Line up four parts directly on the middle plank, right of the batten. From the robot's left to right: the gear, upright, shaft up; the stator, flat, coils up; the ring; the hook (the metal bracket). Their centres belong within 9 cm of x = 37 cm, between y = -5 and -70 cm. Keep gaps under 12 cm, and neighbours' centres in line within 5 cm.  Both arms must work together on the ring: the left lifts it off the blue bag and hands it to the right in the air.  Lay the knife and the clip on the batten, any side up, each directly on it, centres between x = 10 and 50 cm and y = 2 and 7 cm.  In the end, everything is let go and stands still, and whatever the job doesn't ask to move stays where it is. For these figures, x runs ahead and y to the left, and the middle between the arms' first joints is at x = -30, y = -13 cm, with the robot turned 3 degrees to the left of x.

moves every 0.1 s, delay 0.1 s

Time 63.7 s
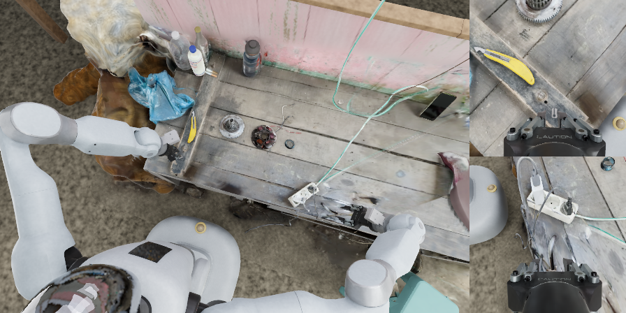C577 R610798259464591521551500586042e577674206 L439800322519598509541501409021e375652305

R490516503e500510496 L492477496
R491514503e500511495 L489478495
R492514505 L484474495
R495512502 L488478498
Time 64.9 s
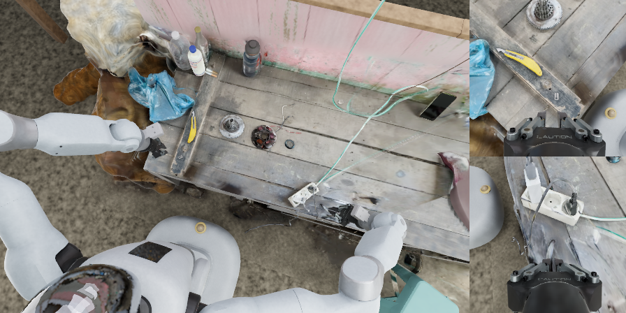C577 R604809262464591522553500585009e576681207 L430779321519598509541500409021e365634295

R499500500500500500492
R500500500500500500492
R500491500
R500484500
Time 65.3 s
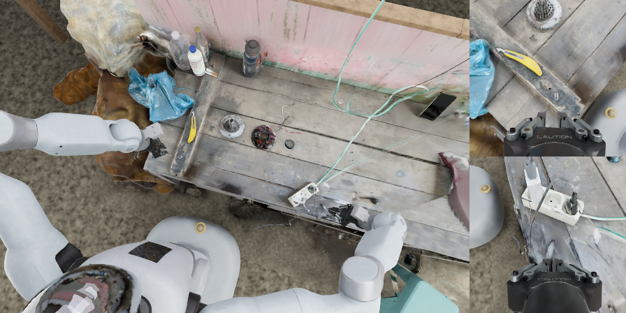C577 R604809262464591522553500585009e576681207 L430779321519598509541500409021e365634295

R500482501 Le513491500
R498490501 Le516489500
R499492501
R499492500
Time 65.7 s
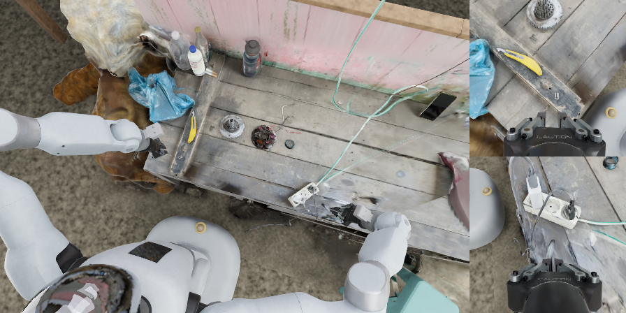C577 R604804262464591522553500585009e577677204 L430779321519598509541500409021e368632295

R501491500e502499489
R500492500e501500489
R499493503 Le512492499
R498494502 Le512492499
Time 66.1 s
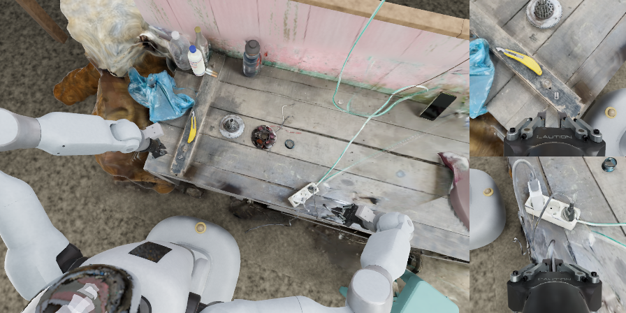C577 R604801261464591522553500585009e578676200 L430780321519598509541500409021e368631295

R499493502
R500493502
R500496501
R500498501
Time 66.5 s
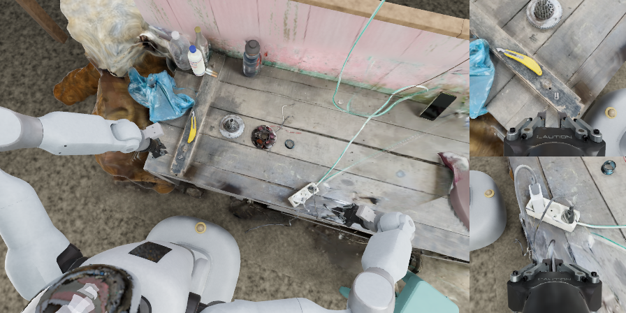C577 R604799262464591522553500585009e578675199 L430779321519598509541500409021e371630295

hold
hold
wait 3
R505494511500506500492
R511488520500512500492
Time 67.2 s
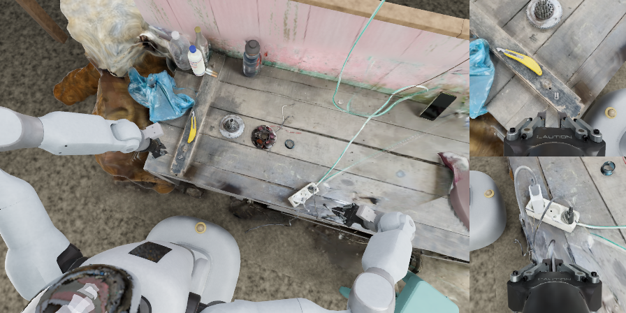C577 R604798262464591523554500584009e578675199 L430779321519598509541500409021e371630295

R516483527501514500492
R517482529500515500492
R512487522500511500492
R509488524501512499492
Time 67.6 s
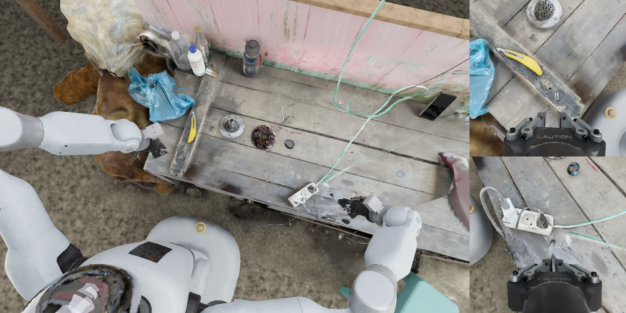C577 R609792272469591529570501571009e578674200 L430779321519598509541500409021e371630295

R510487528500516499492
R503489522501510500492e500501498
R498492523501510500492e500502496
R496493528501516501492
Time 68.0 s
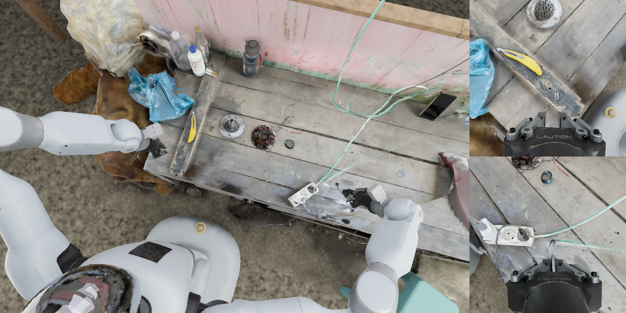C577 R613788281476591534582500557009e578672201 L430779321519598509541500409021e371630295

R487493534501517501492
R483494535500516500492
R485497521500509501492
R483498520501508501492
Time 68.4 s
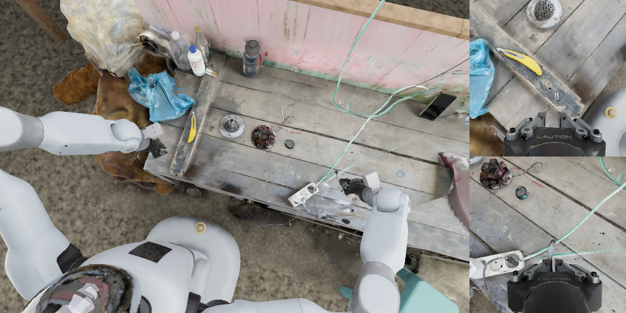C577 R608785294485591539593501536009e578671200 L430779321519598509541500409021e371630295

R483500524500513500492
R474499530501513501492
R473499531501513500492e500505504
R474502528500513500492
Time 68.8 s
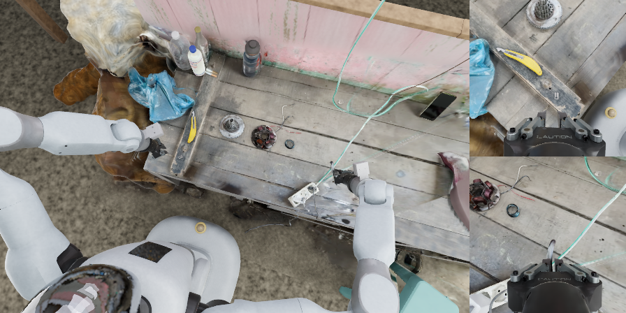C577 R603785305495591542599499514009e577672201 L430779321519598509541500409021e371630295

R473505528500512501492
R475508528500512501492
R476511528500512501492
R478515526499511501492
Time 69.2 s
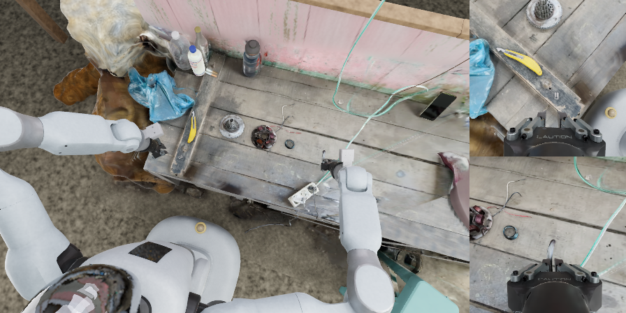C577 R595786315501590543600500497009e577675206 L430779321519598509541500409021e371630295

R481518525499510500492
R486522524500509500492
R488525522500508500492e489509532
R491525519499507500492e489507531
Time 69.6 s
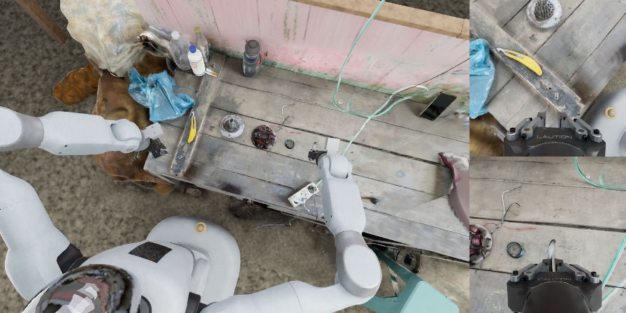C577 R587794326507590542598501482009e574680216 L430779321519598509541500409021e371630295

R495521515499505499492
R499516511500504499492
R499516506500503499492
R499514505
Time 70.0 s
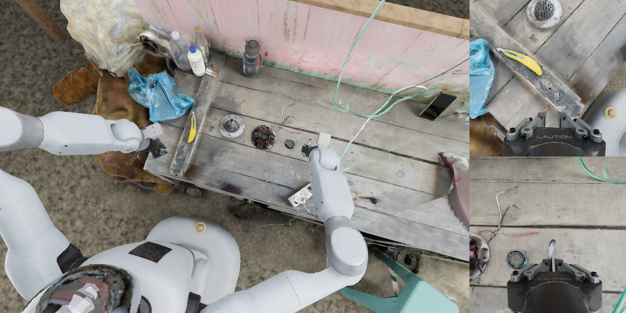C577 R584801332510591541597500475009e570683226 L430779321519598509541500409021e371630295

R498513503500502500492e494502512
R500510502e495499512
R502508501
R503506500
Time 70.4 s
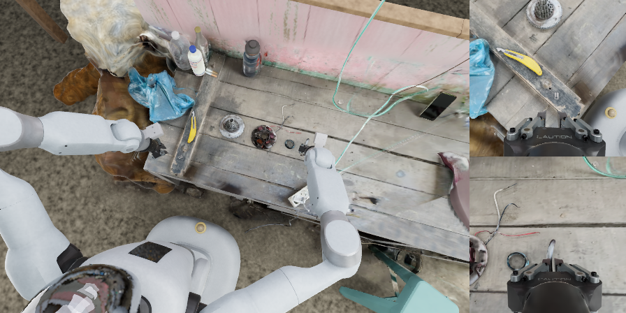C577 R583806334511590541596500474009e568684230 L430779321519598509541500409021e371630295

R501507499
R500509498
R500509499
R501508499e496499507
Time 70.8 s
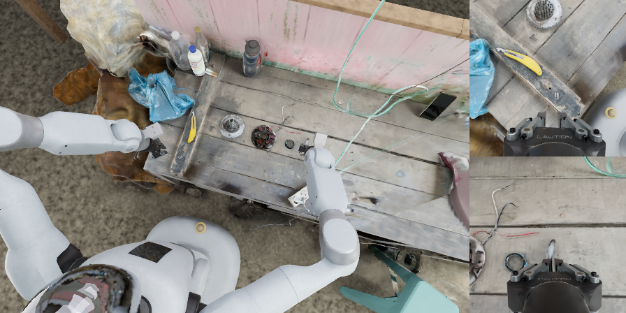C577 R583807334511590541596500473009e568685231 L430779321519598509541500409021e371630295

R501505498499500500528e497497506
R502501499499500499528
R502499501500500500522
R501501500500500500507
